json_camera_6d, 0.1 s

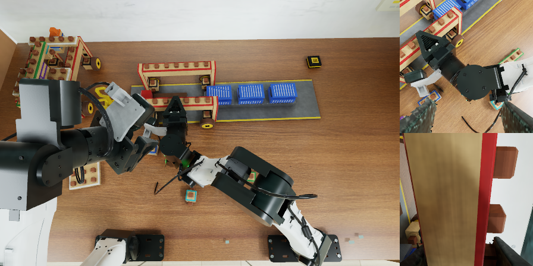R -74 -91 740, -4 -93 37, 0 -37 -93, 43. L -112 5 481, 50 -12 86, 71 63 -32, 53. Camera 785, -1 -36 -93
{"right": {"position": [-0.074, -0.091, 0.740], "rotation": [-0.999, 0.034, -0.011, -0.002, -0.375, -0.927], "gripper": 0.043}, "left": {"position": [-0.112, 0.005, 0.481], "rotation": [0.500, -0.766, -0.405, 0.706, 0.631, -0.322], "gripper": 0.053}}

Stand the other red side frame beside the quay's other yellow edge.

{"right": {"position": [-0.073, -0.089, 0.742], "rotation": [-0.999, 0.037, -0.005, -0.010, -0.379, -0.925], "gripper": 0.000}, "left": {"position": [-0.112, 0.005, 0.481], "rotation": [0.499, -0.766, -0.405, 0.707, 0.630, -0.322], "gripper": 0.053}}
